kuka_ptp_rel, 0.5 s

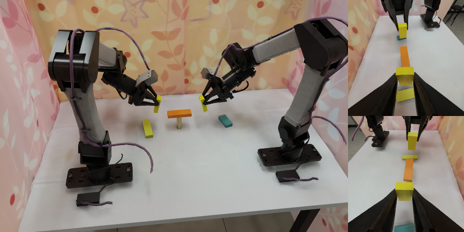R joints 25 87 47 -27 -50 -58, 220 -66 124, -10 80 -59, 99 9 -5, 28. L joints -13 88 50 -44 55 78, 228 115 133, -11 -81 -57, -99 11 2, 29. Camera -571 159 731, 76 -11 -64, -14 -99 0

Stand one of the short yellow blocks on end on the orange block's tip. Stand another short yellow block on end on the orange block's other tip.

R: PTP_REL {A1 4.89, A2 1.19, A3 -10.58, A4 29.13, A5 2.62, A6 17.58}
R: GRIP(10.9)
L: PTP_REL {A1 -4.08, A2 -3.31, A3 -13.16, A4 30.91, A5 1.02, A6 -22.38}
L: GRIP(11.4)
